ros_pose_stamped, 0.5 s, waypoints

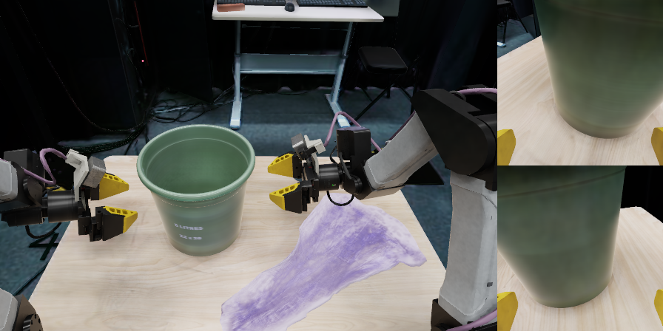R 340 -68 102, 2 99 -14, 99 -4 -11, 94. L 285 230 100, 38 -88 -27, -90 -42 10, 94. Camera -168 9 563, 77 -3 -63, -2 -100 2
right_pose: {position: {x: 0.3403, y: -0.0681, z: 0.1022}, orientation: {x: -0.568, y: -0.497, z: -0.442, w: 0.485}}
right_gripper: {position: 0.0944}
left_pose: {position: {x: 0.2850, y: 0.2302, z: 0.0999}, orientation: {x: 0.688, y: -0.401, z: 0.488, w: 0.357}}
left_gripper: {position: 0.0944}

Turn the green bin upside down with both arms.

right_pose: {position: {x: 0.3328, y: -0.0403, z: 0.0913}, orientation: {x: -0.474, y: -0.545, z: -0.448, w: 0.527}}
left_pose: {position: {x: 0.2798, y: 0.2067, z: 0.0922}, orientation: {x: 0.611, y: -0.443, z: 0.519, w: 0.401}}
